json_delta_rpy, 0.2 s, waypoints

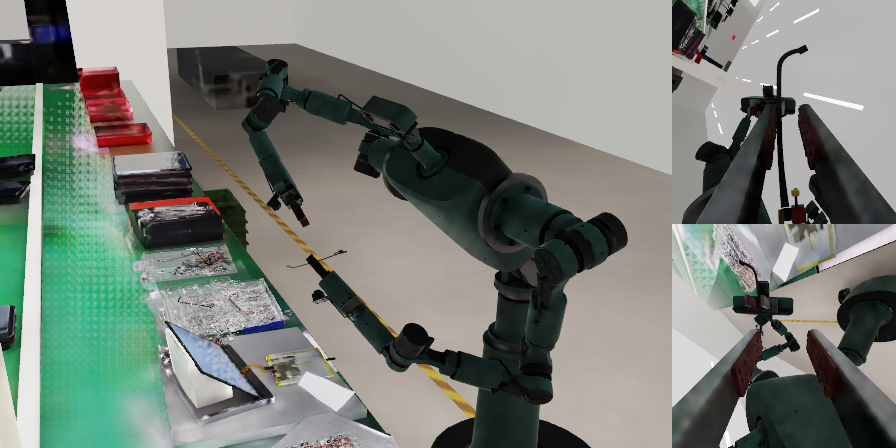R 572 -160 318, -13 77 -63, -51 -60 -62, 34. L 599 -37 260, 29 -82 50, 54 57 61, 16. Base. Camera 1196 1273 875, -42 -84 -34, -90 44 0

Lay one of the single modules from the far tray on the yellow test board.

{"right": {"position": {"x": 0.9, "y": -7.3, "z": 0.5}, "rotation": {"roll": 0.0, "pitch": 0.0, "yaw": -0.1}, "grip": 0.40}, "left": {"position": {"x": -0.1, "y": 0.0, "z": 0.0}, "rotation": {"roll": 0.0, "pitch": -0.1, "yaw": 0.0}, "grip": 0.11}}
